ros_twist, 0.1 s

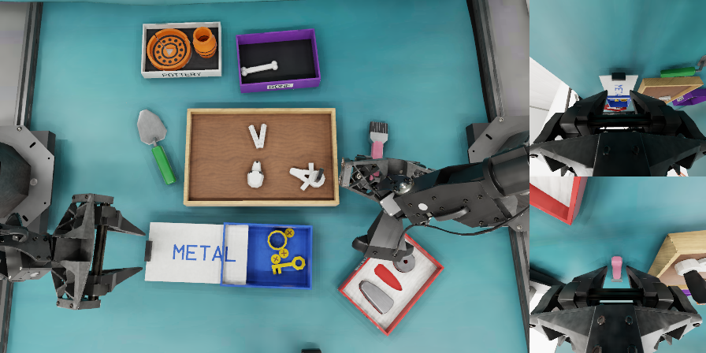R 18 -208 14, 41 -7 -91, 16 99 -1, 40. L -123 202 86, -4 -50 -87, 100 -6 -1, 47. Camera -128 -3 673, 20 0 -98, -2 -100 0

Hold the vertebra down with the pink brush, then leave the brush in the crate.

right_twist: {linear: {x: -0.001, y: -0.008, z: -0.001}, angular: {x: 0.00, y: 0.00, z: -0.12}}
right_gripper: {position: 0.000}
left_twist: {linear: {x: 0.000, y: 0.000, z: 0.000}, angular: {x: 0.00, y: 0.00, z: 0.00}}
left_gripper: {position: 0.047}
